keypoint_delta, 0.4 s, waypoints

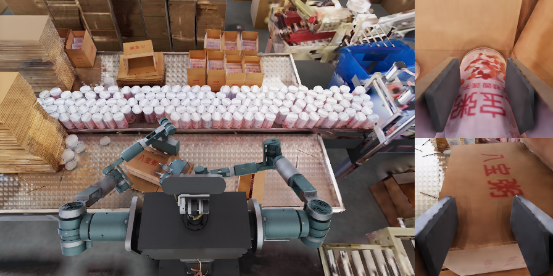R -228 1149 538, -80 41 44, 48 0 88, 40. L -212 1219 651, -7 98 -17, 92 0 -38, 35. Camera 1314, 2 84 54, 100 -2 0

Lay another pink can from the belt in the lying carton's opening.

R500500499505505505502506497 L488433524542504510472503537
